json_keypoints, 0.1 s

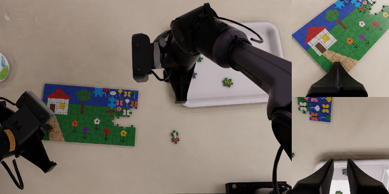R 274 -119 56, 0 1 -100, 100 6 0, 23. L 150 136 15, 33 -41 -85, -74 -67 3, 0. Camera -6 4 836, 28 -9 -96, 2 -100 9
{"right": {"points": [273.7, -120.0, 176.3, 252.2, -119.7, 56.3, 295.5, -117.3, 56.4]}, "left": {"points": [110.3, 185.2, 117.2, 142.9, 129.5, 15.6, 157.7, 143.0, 14.9]}}

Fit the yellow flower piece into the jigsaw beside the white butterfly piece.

{"right": {"points": [301.1, -151.6, 177.6, 280.6, -154.3, 57.5, 322.7, -149.8, 57.7]}, "left": {"points": [108.6, 187.7, 115.0, 139.3, 134.0, 11.7, 154.1, 147.5, 11.1]}}
